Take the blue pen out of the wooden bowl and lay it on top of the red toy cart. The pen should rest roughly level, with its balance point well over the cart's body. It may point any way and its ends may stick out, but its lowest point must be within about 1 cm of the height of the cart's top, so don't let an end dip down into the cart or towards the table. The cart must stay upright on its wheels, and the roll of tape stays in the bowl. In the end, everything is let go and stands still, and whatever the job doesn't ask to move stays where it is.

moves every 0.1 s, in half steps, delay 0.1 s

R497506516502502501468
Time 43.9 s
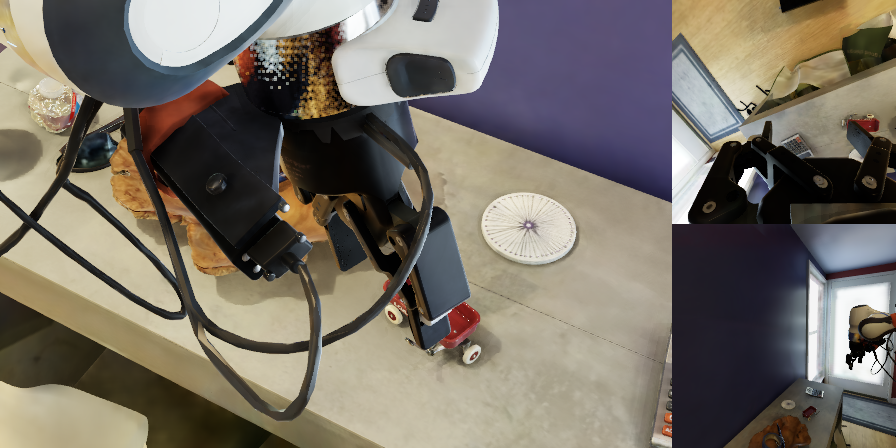C548 R510631350523596487450523584088e398552288

R493512534502502501468
R482532582506506501470
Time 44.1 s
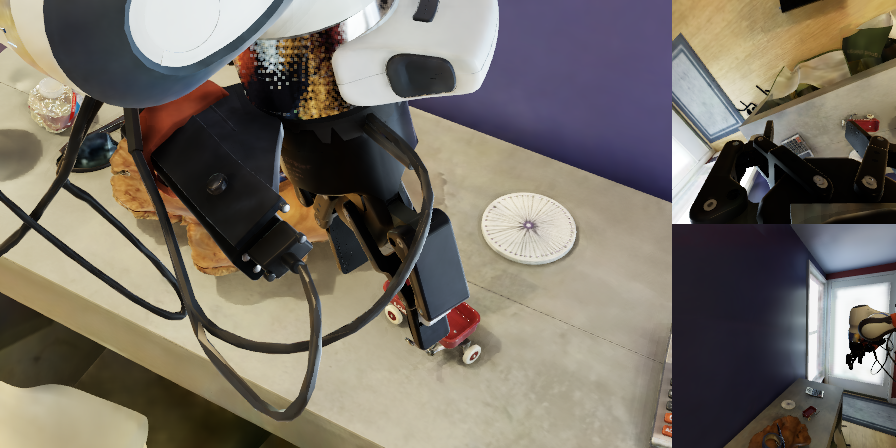C548 R510631350523596486451524584075e399552288

R473548629511508501481
R466562663513510501490
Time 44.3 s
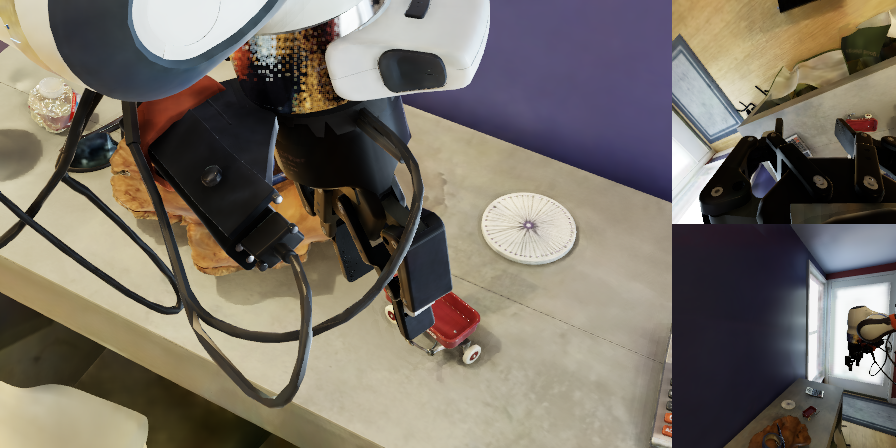C548 R508633354523596487451523584061e400551289

R465570676514510502500
R469574677514512504500
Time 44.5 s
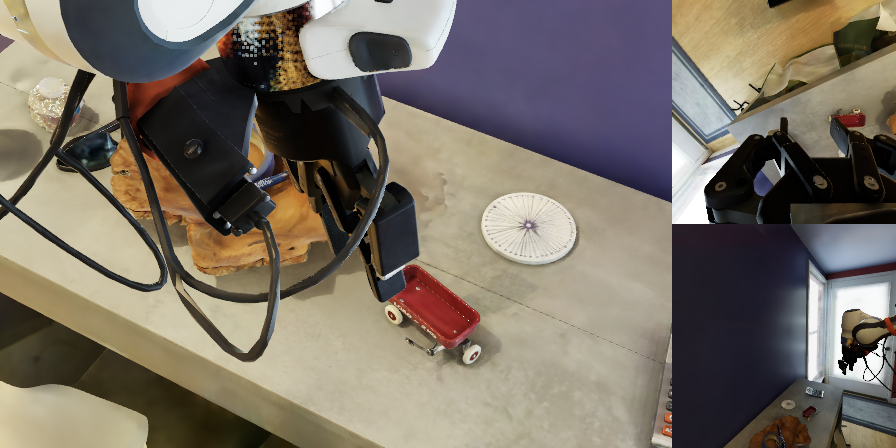C548 R505638365524597489453521586056e403550292

R473574677514512504500
R473576677515514505500
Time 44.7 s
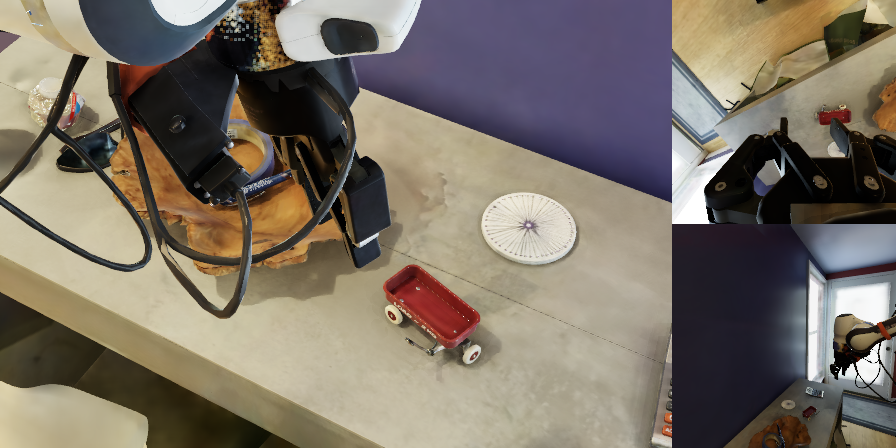C548 R502643377524597491455519587056e408548297

R472578679515514505500
R472580679515514507500
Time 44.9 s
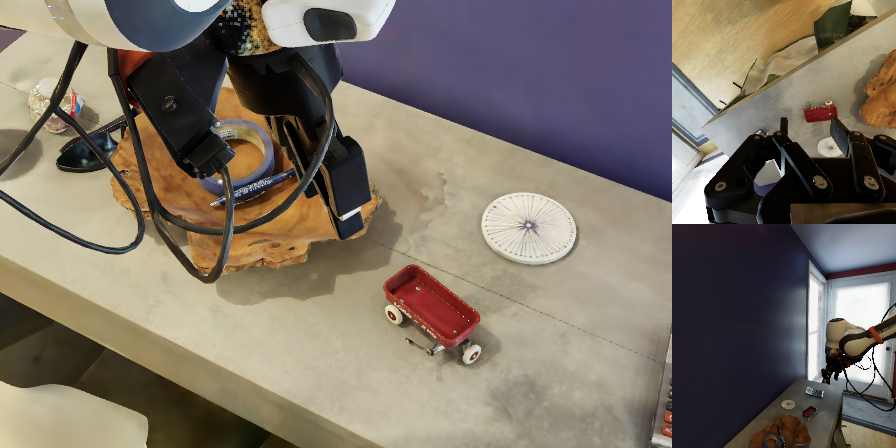C548 R500649389523597494457516589056e414547303

R473582677515512507500
R478586675514512504500
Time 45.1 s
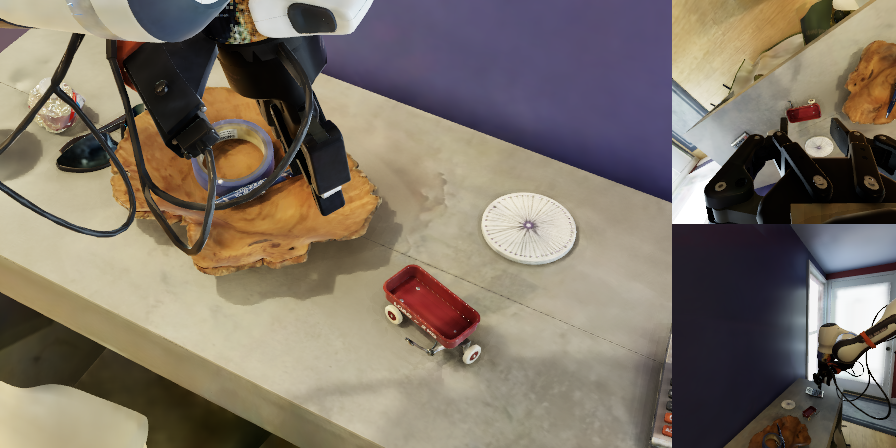C548 R497655401522598496460512591056e421547310

R481590674513512501500
R479594673513512501500
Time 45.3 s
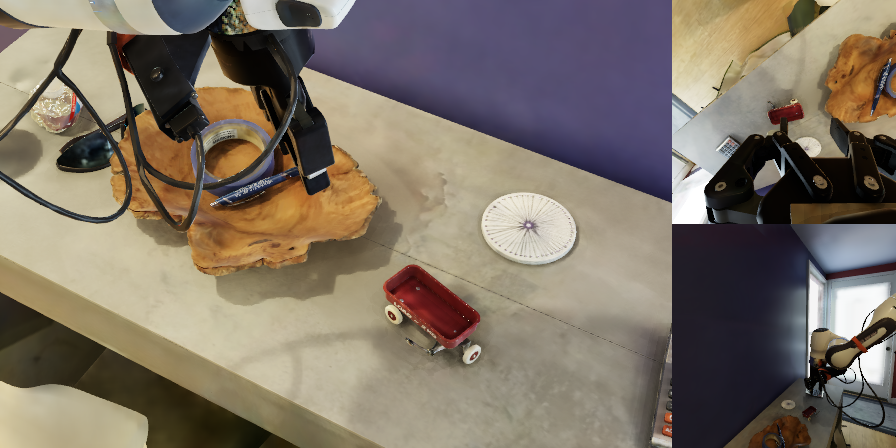C548 R494661413521598499462509592056e428548317

R479598673514512502500
R480598667514512504500
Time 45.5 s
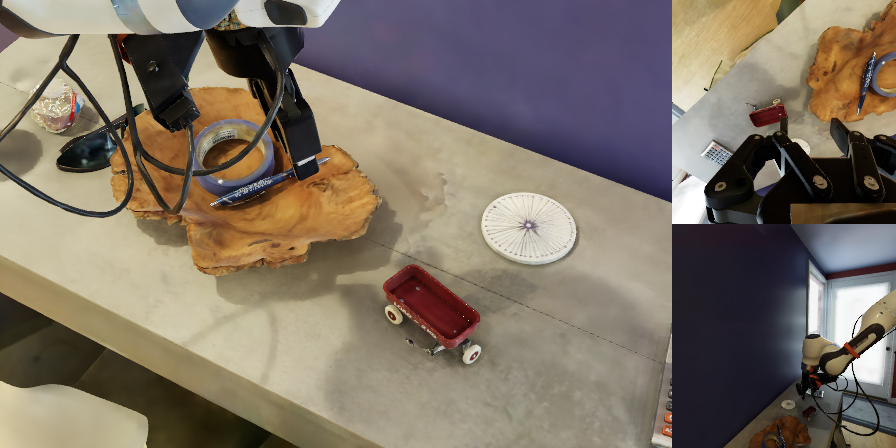C548 R492668424521598501465507593056e436550325

R482596662512512503500
R487584642510508502500
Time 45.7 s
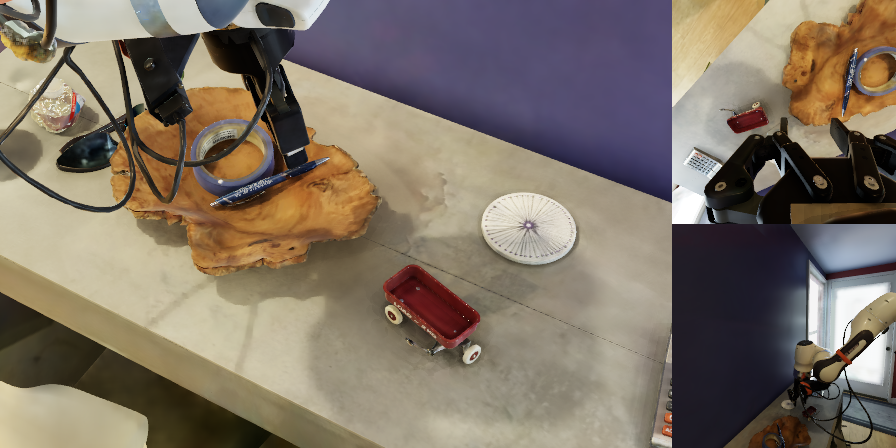C548 R489675434520598503467503594056e443554333

R491574624506506501500
R500554595504504500500
